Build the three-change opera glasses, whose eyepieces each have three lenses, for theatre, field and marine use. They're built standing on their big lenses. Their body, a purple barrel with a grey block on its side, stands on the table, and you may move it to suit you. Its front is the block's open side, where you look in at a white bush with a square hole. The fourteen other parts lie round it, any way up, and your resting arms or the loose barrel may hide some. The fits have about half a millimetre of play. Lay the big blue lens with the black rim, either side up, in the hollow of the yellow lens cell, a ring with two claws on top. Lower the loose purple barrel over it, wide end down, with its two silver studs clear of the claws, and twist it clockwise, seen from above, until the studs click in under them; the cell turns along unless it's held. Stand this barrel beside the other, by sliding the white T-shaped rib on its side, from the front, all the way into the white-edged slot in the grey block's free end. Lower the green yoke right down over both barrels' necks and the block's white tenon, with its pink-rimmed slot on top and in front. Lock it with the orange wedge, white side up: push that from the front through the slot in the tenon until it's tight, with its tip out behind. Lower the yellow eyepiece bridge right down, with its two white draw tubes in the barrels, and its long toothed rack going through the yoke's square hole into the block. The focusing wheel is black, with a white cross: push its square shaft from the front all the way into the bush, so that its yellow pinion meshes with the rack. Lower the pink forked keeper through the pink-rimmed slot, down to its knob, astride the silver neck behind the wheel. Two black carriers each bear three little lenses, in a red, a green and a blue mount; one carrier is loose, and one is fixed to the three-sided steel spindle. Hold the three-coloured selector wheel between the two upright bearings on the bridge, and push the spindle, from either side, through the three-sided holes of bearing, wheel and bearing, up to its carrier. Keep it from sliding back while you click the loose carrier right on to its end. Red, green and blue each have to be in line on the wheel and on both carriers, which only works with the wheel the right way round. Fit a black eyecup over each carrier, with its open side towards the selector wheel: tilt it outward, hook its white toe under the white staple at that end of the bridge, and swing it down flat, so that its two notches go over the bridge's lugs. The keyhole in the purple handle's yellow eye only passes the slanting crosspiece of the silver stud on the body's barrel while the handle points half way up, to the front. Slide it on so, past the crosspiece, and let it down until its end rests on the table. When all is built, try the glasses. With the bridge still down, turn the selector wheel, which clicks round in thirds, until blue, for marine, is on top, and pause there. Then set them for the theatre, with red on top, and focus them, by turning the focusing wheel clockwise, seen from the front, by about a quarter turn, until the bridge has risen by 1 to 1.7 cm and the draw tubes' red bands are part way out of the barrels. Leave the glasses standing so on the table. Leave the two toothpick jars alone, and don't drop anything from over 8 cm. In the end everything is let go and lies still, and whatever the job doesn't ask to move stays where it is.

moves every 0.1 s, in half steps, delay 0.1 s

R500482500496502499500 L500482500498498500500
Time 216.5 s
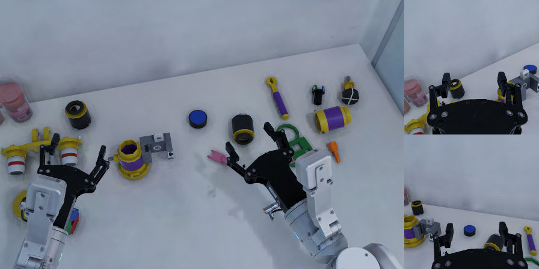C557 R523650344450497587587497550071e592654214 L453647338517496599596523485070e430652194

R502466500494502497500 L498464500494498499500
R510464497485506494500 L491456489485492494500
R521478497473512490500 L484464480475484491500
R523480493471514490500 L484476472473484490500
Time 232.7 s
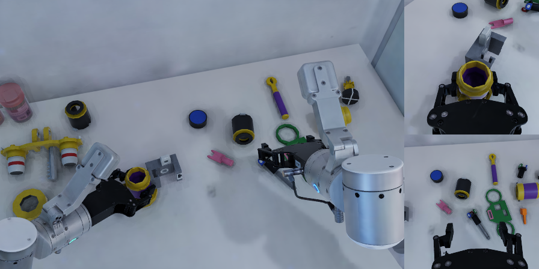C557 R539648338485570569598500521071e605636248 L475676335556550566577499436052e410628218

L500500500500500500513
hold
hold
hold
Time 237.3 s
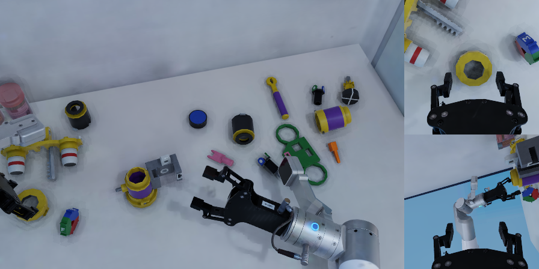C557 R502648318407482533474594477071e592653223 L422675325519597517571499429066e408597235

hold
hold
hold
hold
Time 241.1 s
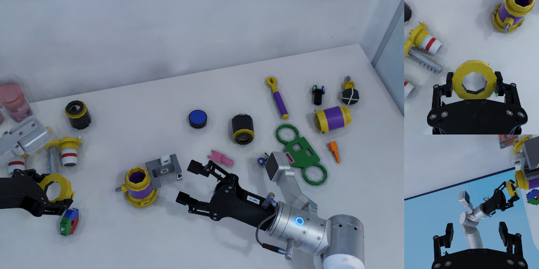C557 R497646320407482532474594477071e589653225 L445665326546577544570498429060e399605219

L547482492514502484490
L559474496521502479490
L549482492516502484490
L547484492514500484490
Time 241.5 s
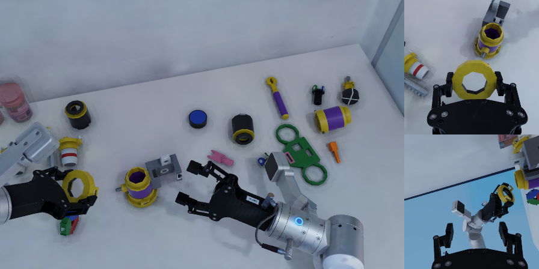C557 R497646320407482532474594477071e589653225 L455661325556565552569498428060e397609214

L561472496521502479490
L549482494516502484490
L549484492514502484490e506530483
L559474496519502478490e508534483
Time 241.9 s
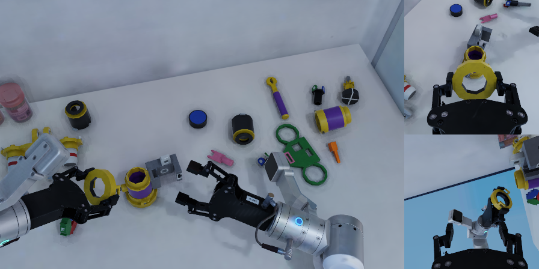C557 R497646320407482532474594477071e589653225 L464656325563552558569499427060e397613210

L551482493514502482490
L551484493514500482490
L559474496521500479490
L554482491514502482490
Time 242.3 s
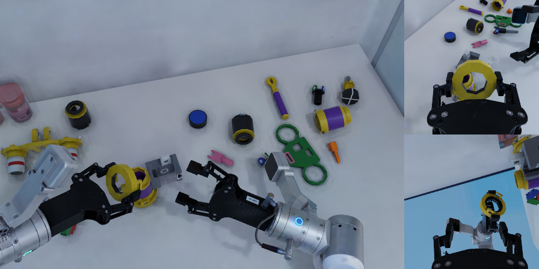C557 R497646320407482532474594477071e589653225 L477651323570532564568499427060e399619208

L543486494512502485490
L538482499514502486490
L537488497511502489490
L529490498507500491490
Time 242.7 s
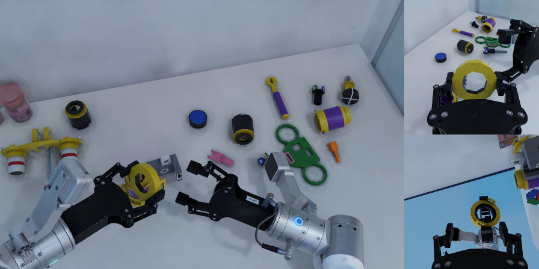C557 R497646320407482532474594477071e589653225 L484648323573521566567499426060e401623208

L520492499505500493490
L516492498505500495490
L514492500507500495490
L516492500507502495490
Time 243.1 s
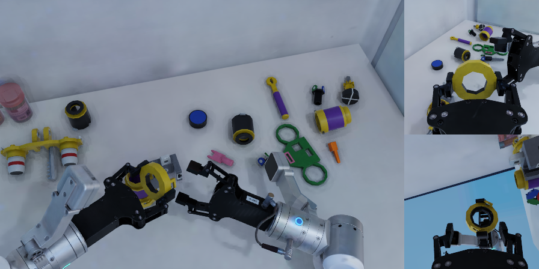C557 R497646320407482532474594477071e589653225 L487647322574514566567498426060e403625208

L514494500504500497490
L512494500504500497490
L514492500505500495490
L508496501
